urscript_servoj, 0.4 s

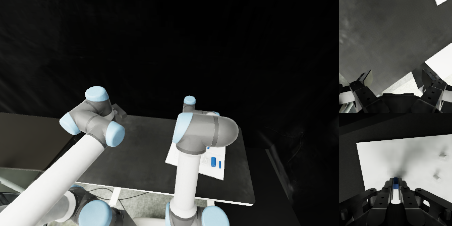R joints -185 -59 98 -129 -90 15, 633 -167 37, 0 0 -100, -34 -94 0, 8. L joints -204 -117 115 -90 -89 18, 336 246 307, 3 0 -100, -68 -74 -2, 85. Camera -127 -43 964, 70 1 -71, 3 -100 3
servoj([-3.2225, -1.0316, 1.7060, -2.2429, -1.5684, 0.2678]) # right
rq_move(230) # right
servoj([-3.5692, -2.0354, 2.0152, -1.5699, -1.5576, 0.3129]) # left
rq_move(0) # left

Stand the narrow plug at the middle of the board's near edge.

servoj([-3.2221, -1.0724, 1.6789, -2.1737, -1.5684, 0.2682]) # right
rq_move(254) # right
